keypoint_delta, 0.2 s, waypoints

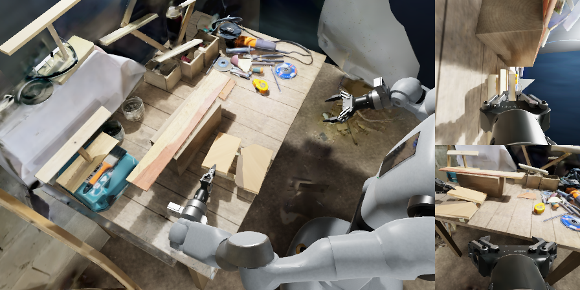R 419 1013 807, -79 57 20, 24 0 97, 102. L -23 1062 575, 31 22 93, 7 -98 21, 17. Camera 1130, -1 84 54, 100 1 0

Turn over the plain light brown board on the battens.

L500503500500490502498513497
